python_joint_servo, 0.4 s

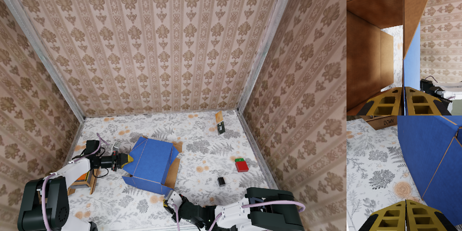R joints 78 79 10 42 20 10, 123 -8 81, 51 75 -42, 83 -56 0, 0. L joints 2 92 49 -24 71 -16, 304 159 154, 16 -94 -31, -9 -32 94, 3. Camera -89 -35 896, 67 -4 -74, -7 -100 -1
right.servo_j([1.356, 1.373, 0.172, 0.740, 0.342, 0.167])
right.gripper.move(0.000)
left.servo_j([0.029, 1.605, 0.856, -0.418, 1.232, -0.275])
left.gripper.move(0.003)

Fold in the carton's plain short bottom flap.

right.servo_j([1.246, 1.357, 0.151, 0.756, 0.229, 0.113])
left.gripper.move(0.000)
